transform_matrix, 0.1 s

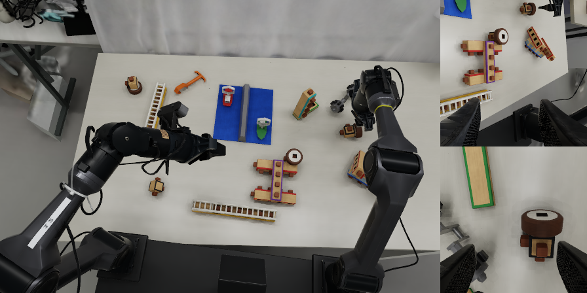R 495 -371 101, 14 -23 -96, -98 -18 -10, 70. L 221 71 318, 24 -71 -66, -11 -69 71, 51. Camera -38 35 950, 39 3 -92, 11 -99 2
right matrix: 0.152 -0.978 0.140 0.495 -0.955 -0.182 -0.234 -0.371 0.254 -0.099 -0.962 0.101; gripper: 0.070
left matrix: 0.963 -0.112 0.244 0.221 0.101 -0.693 -0.714 0.071 0.249 0.712 -0.656 0.318; gripper: 0.051

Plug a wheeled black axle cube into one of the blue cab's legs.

right matrix: 0.146 -0.985 0.092 0.483 -0.953 -0.165 -0.253 -0.378 0.265 -0.051 -0.963 0.089; gripper: 0.072
left matrix: 0.963 -0.112 0.244 0.221 0.100 -0.693 -0.714 0.071 0.249 0.712 -0.656 0.318
